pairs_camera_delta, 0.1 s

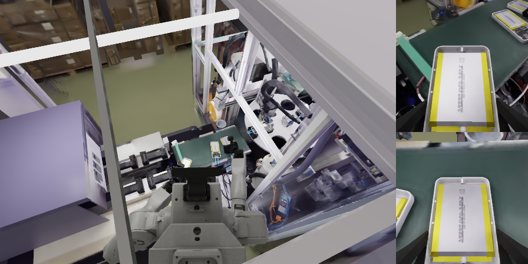R 241 105 1600, -26 -28 92, 95 -27 18, 68. L -101 261 1410, 32 -41 86, 93 31 -20, 68. Camera 1599, 0 -54 -84

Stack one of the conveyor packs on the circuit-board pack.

R: position x=+0 y=-6 z=-10 rotation rx=-0.3 ry=+0.3 rz=-0.1 grip=-18 | L: position x=-12 y=+30 z=-12 rotation rx=-1.1 ry=+1.2 rz=+2.7 grip=-18
